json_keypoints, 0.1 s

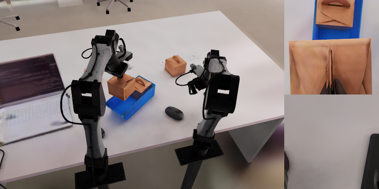R 278 -329 130, 33 6 -94, 22 -98 2, 97. L 355 57 242, 24 -27 -93, -73 -68 1, 4. Camera -430 149 938, 67 -17 -73, -25 -97 -1
{"right": {"points": [237.8, -335.8, 242.4, 265.3, -272.0, 128.5, 290.7, -386.1, 130.7]}, "left": {"points": [327.0, 88.8, 354.4, 346.3, 48.5, 242.4, 364.1, 65.1, 242.1]}}

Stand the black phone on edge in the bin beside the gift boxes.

{"right": {"points": [214.6, -354.6, 241.6, 242.5, -287.5, 129.3, 269.3, -402.5, 129.3]}, "left": {"points": [331.9, 81.8, 346.4, 351.8, 38.3, 235.8, 368.5, 51.4, 235.7]}}
